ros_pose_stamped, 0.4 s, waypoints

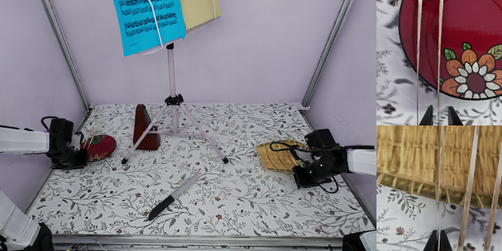R 261 -359 37, 36 5 -93, 16 -99 1, 1. L 336 434 31, 42 6 -90, 14 -99 0, 17. Camera -177 8 663, 76 2 -65, 2 -100 -2
right_pose: {position: {x: 0.2612, y: -0.3587, z: 0.0367}, orientation: {x: -0.979, y: -0.078, z: -0.186, w: 0.010}}
right_gripper: {position: 0.0012}
left_pose: {position: {x: 0.3361, y: 0.4338, z: 0.0308}, orientation: {x: -0.973, y: -0.069, z: -0.219, w: 0.015}}
left_gripper: {position: 0.0167}

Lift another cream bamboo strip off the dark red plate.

right_gripper: {position: 0.0131}
left_pose: {position: {x: 0.3361, y: 0.4342, z: 0.0308}, orientation: {x: -0.973, y: -0.072, z: -0.219, w: 0.015}}
left_gripper: {position: 0.0000}
